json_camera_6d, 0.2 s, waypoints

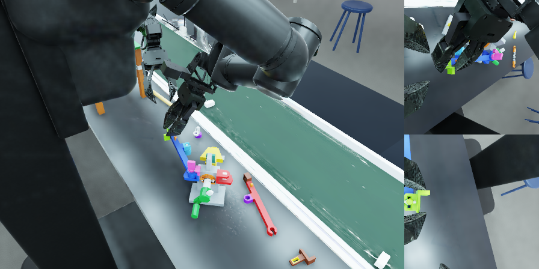R -109 -11 944, -55 74 40, -31 -62 72, 35. L -127 -108 965, 18 98 -10, -97 16 -19, 44. Camera 717, 0 -75 -66
{"right": {"position": [-0.109, -0.011, 0.944], "rotation": [-0.779, -0.269, -0.567, -0.311, -0.620, 0.720], "gripper": 0.035}, "left": {"position": [-0.127, -0.108, 0.965], "rotation": [0.166, -0.131, -0.977, -0.969, 0.161, -0.186], "gripper": 0.044}}

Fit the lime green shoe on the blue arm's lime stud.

{"right": {"position": [-0.105, -0.021, 0.936], "rotation": [-0.774, -0.277, -0.570, -0.311, -0.617, 0.723], "gripper": 0.048}, "left": {"position": [-0.128, -0.108, 0.965], "rotation": [0.167, -0.132, -0.977, -0.969, 0.160, -0.187], "gripper": 0.045}}
